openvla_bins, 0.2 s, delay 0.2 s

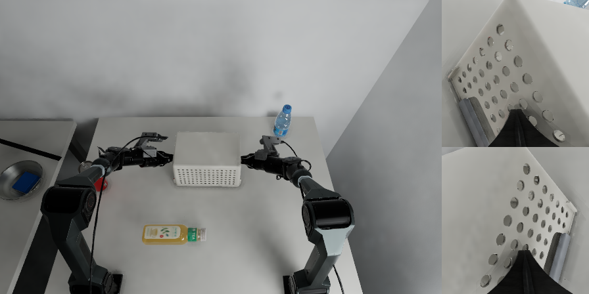R 86 48 1009, -64 -7 76, 76 5 65, 0. L -187 42 1007, 69 -2 72, 72 5 -69, 0. Camera 959, 2 -56 -83

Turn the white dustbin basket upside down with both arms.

128 132 128 125 127 128 0 128 132 128 125 128 128 0
